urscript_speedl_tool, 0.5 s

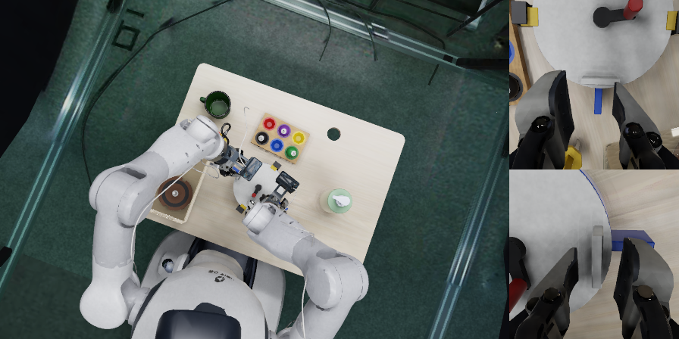R 73 1440 12, 21 94 27, 79 0 -62, 29. L -41 1372 109, 47 82 -33, -57 0 -82, 31. Camera 1535, 0 100 8, 100 0 0

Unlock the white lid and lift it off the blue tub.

speedl(in_tool([-0.005, 0.000, 0.011, 0.01, 0.01, 0.01]), a=5) # right
rq_move(255) # right
speedl(in_tool([0.000, 0.000, 0.000, 0.00, 0.00, 0.00]), a=5) # left
rq_move(191) # left
